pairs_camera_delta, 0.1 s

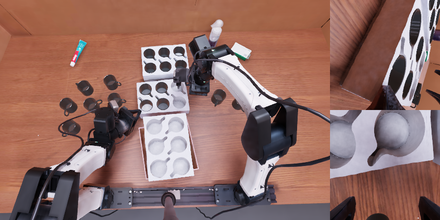R 118 -94 771, -11 22 97, 5 -97 22, 60. L -106 10 770, 53 -45 72, 34 -67 -66, 0. Camera 795, 0 -33 -94

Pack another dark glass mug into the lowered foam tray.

R: position x=+80 y=+7 z=-13 rotation rx=+3.5 ry=+0.7 rz=-20.5 grip=+14 | L: position x=-1 y=+4 z=+4 rotation rx=-1.7 ry=-0.5 rz=-0.2
